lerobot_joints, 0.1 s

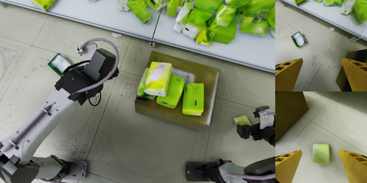R joints -64 87 44 -40 -41 -79, 211 -486 77, 63 21 -75, 32 -95 0, 93. L joints -35 93 88 -52 -30 -43, 378 149 247, 66 15 -73, 27 -96 5, 93. Camera 64 -10 891, 32 1 -95, 1 -100 0
{"right_j1.pos": -63.7, "right_j2.pos": 86.7, "right_j3.pos": 44.1, "right_j4.pos": -40.4, "right_j5.pos": -40.6, "right_j6.pos": -79.2, "right_grip.pos": 99, "left_j1.pos": -35.2, "left_j2.pos": 93.3, "left_j3.pos": 87.7, "left_j4.pos": -52.4, "left_j5.pos": -30.0, "left_j6.pos": -43.1, "left_grip.pos": 99}

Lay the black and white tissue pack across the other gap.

{"right_j1.pos": -63.7, "right_j2.pos": 86.7, "right_j3.pos": 44.1, "right_j4.pos": -40.4, "right_j5.pos": -40.6, "right_j6.pos": -79.2, "right_grip.pos": 100, "left_j1.pos": -31.4, "left_j2.pos": 92.5, "left_j3.pos": 83.3, "left_j4.pos": -47.9, "left_j5.pos": -33.2, "left_j6.pos": -43.5, "left_grip.pos": 100}
